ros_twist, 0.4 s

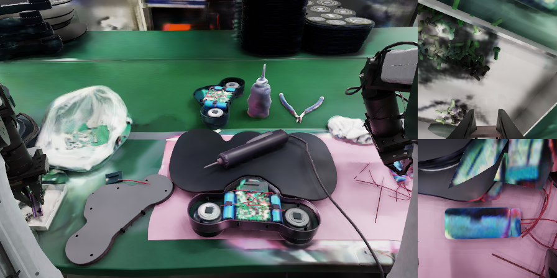R 402 -387 56, -3 -46 -88, -100 6 0, 94. L 280 421 31, -14 -6 -99, 42 -91 0, 17. Camera -116 13 541, 76 4 -64, 3 -100 -3

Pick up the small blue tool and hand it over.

right_twist: {linear: {x: 0.000, y: -0.029, z: -0.038}, angular: {x: 0.00, y: 0.00, z: 0.00}}
right_gripper: {position: 0.094}
left_twist: {linear: {x: 0.000, y: 0.000, z: 0.000}, angular: {x: 0.00, y: 0.00, z: 0.00}}
left_gripper: {position: 0.001}
